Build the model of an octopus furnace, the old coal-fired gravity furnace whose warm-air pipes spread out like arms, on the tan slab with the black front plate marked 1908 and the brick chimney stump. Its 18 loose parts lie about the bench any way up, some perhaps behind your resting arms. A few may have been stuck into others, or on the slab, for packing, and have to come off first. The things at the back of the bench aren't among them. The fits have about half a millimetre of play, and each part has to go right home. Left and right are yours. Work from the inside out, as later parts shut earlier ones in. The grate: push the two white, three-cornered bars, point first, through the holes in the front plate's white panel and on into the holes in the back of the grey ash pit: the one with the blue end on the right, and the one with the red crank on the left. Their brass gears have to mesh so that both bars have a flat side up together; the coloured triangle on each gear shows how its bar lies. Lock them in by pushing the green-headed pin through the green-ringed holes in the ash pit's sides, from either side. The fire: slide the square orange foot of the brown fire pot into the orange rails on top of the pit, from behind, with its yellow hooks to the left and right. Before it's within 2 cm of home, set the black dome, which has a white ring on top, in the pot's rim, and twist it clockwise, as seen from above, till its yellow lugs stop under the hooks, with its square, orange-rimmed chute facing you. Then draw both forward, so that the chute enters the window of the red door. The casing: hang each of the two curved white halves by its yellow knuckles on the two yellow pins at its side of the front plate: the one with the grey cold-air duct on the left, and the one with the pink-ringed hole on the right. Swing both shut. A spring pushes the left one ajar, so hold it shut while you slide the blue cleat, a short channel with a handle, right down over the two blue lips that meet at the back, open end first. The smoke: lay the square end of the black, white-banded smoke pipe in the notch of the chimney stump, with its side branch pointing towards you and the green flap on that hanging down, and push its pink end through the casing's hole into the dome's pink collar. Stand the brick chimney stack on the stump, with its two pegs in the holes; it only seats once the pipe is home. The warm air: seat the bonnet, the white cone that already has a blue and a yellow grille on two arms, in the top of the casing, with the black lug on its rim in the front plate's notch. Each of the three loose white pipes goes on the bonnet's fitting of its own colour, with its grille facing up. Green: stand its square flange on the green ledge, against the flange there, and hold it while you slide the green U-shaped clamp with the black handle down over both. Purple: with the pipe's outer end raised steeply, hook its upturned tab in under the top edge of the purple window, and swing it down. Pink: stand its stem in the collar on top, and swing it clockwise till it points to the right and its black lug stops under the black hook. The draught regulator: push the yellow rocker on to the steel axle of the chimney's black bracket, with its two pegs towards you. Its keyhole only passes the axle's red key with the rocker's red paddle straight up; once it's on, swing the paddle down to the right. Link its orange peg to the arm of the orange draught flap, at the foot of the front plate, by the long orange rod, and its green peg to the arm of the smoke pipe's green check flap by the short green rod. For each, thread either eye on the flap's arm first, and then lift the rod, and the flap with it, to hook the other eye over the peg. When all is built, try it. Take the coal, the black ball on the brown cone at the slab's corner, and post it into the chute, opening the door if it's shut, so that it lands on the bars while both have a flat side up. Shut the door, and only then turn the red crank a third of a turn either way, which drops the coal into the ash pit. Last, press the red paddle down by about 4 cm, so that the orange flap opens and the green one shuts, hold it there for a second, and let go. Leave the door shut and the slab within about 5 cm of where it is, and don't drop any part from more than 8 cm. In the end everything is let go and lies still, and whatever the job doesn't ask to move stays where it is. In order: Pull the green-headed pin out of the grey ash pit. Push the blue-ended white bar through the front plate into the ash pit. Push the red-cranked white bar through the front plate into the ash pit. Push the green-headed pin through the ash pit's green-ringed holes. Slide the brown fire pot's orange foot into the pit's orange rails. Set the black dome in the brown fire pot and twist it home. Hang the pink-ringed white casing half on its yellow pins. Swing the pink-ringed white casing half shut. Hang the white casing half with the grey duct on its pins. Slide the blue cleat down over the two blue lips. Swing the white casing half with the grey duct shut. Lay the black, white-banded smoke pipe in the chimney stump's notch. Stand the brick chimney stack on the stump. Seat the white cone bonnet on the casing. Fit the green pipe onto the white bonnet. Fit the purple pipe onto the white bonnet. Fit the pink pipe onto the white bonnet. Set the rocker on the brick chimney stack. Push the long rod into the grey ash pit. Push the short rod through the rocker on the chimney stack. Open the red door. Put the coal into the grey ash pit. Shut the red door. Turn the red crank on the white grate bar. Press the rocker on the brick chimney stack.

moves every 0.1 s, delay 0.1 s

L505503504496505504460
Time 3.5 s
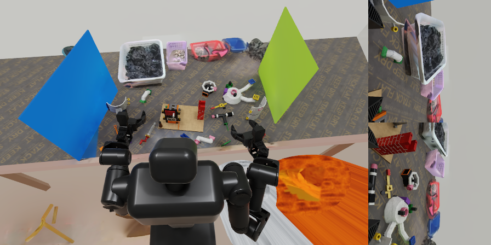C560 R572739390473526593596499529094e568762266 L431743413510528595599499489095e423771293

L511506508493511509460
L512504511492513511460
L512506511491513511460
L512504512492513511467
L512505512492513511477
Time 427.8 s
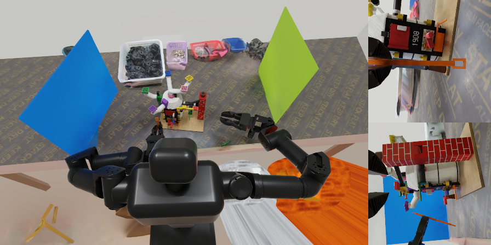C560 R549742398407513534465492407026e624701300 L464755391502537593400508499008e377735322

L527503509511504502493
L530501508515505503493
L524505503508504502493e516520498
L519505503507503501493e514517496
L520500505510503500493
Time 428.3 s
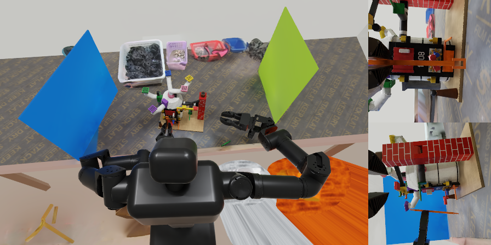C560 R549742398407513534465492407026e624701300 L476755395507517598400503507008e386744324

L520503503509503501493
L516502502506502501493
L513502502503501501493
L511500503
L510499503501501500493
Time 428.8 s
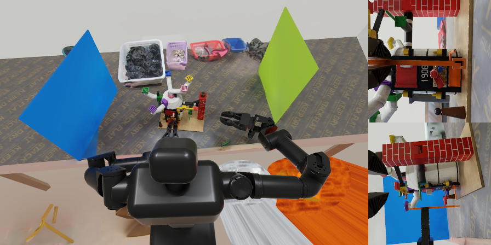C560 R549742398407513534465492407026e624701300 L484756397510505599400500510008e392749325

L509498503
L509498503502501499493
L509498503
L508499502
L506499501
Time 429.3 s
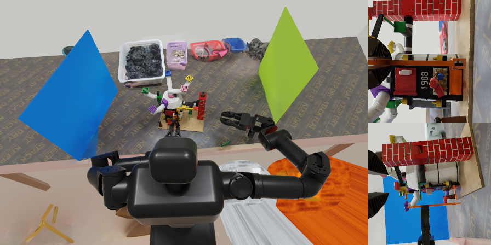C560 R549742398407513534465492407026e624701300 L487756398511503599401500511008e395750326

L503498501
L502498500
L502498500
L502498500
L502498500
L501498500
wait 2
L502498502501500500493
L503497505
L502498504
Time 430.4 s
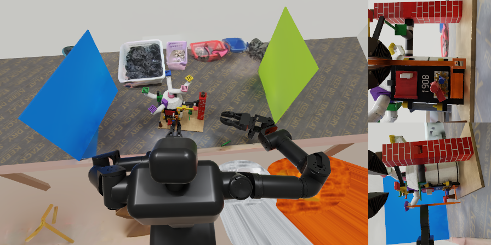C560 R549742398407513534465492407026e624701300 L489755399511502599401501511008e396751327

L500499503
hold
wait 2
L499501502501499501493
L498501502
hold
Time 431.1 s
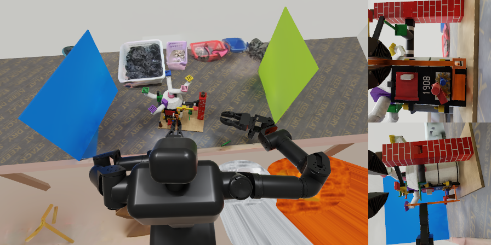C560 R549742398407513534465492407026e624701300 L489755400511502599401500511008e397751327

hold
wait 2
L499500502500499500493
L499500503
L500500504
L501500504
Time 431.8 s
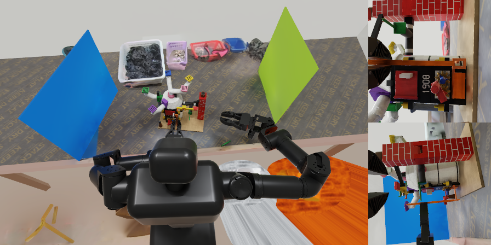C560 R549742398407513534465492407026e624701300 L489755400510502600400500510008e397751328

L501499504
L501499504
L501499506
L501499508
L500498505
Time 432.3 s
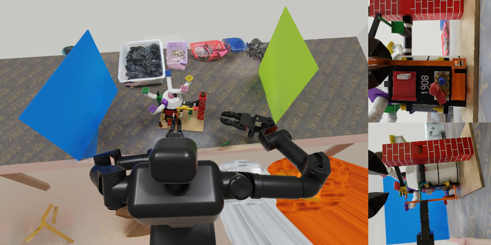C560 R549742398407513534465492407026e624701300 L489755403510502600400500510008e398751328

L500498502
L500499502
hold
hold
hold
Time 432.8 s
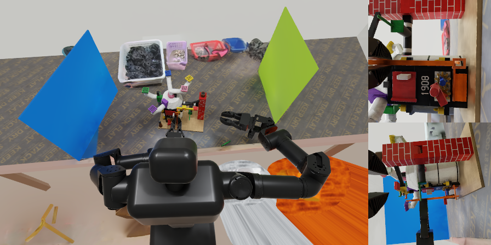C560 R549742398407513534465492407026e624701300 L489755404510502600400500510008e398751329

hold
L500497501
L500495500
L500492500
L500492499
L500495499
L500498499
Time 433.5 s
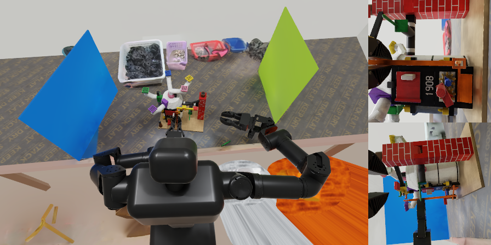C560 R549742398407513534465492407026e624701300 L489753404510501600400500510008e398750330

hold
hold
hold
hold
hold
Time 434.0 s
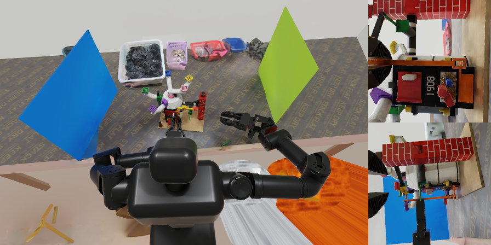C560 R549742398407513534465492407026e624701300 L489752404510501600400500510008e398750330

L501500500499500499493
L501499501
hold
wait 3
L502500501
L502500502500500501493
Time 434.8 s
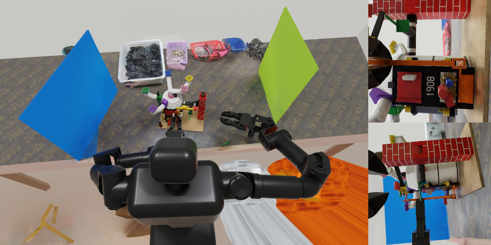C560 R549742398407513534465492407026e624701300 L489752404510502600400501510008e398750330

L501501503
L500501504
L500501504
L500500504
L500500503
